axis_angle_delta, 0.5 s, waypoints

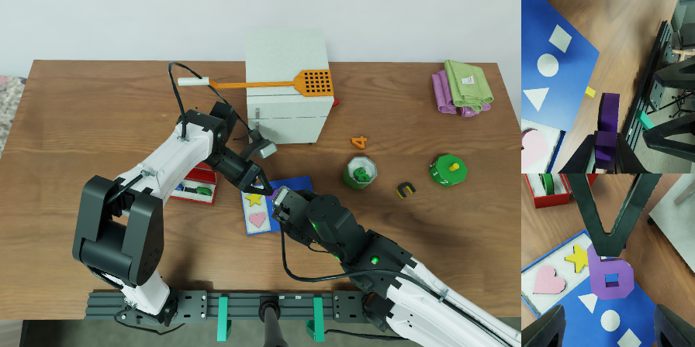R 224 -38 162, 58 48 -66, 79 -54 30, 53. L 262 11 149, -34 -74 -58, -51 -37 77, 12. Camera 67 33 794, 34 -1 -94, 0 -100 1

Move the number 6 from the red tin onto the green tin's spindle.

right position: 1.9 1.5 -1.8; rotation: -0.80 -0.09 0.60 5.2; gripper: 5.4
left position: 0.1 0.0 0.0; rotation: -0.25 -0.97 0.00 0.4; gripper: 0.0
